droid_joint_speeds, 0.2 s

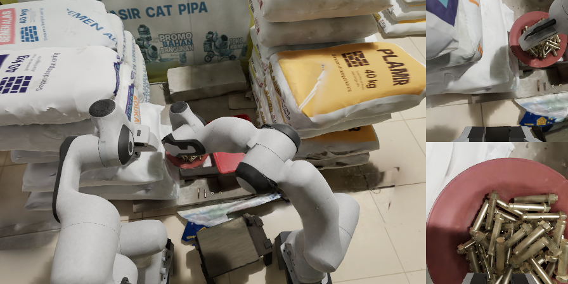R joints 53 40 -9 -97 11 135 59, 469 163 211, -3 1 -100, 42 -91 -3, 17. L joints 7 -50 -6 -158 -5 111 52, 301 322 473, 6 0 -100, -4 -100 0, 17. Camera -152 43 1302, 50 -1 -87, -5 -100 -2

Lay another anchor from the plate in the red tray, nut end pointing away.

[0.00, 0.00, -0.01, 0.00, 0.00, 0.00, 0.00, 0.76, 0.00, 0.00, 0.00, 0.00, 0.00, 0.00, 0.00, 0.77]
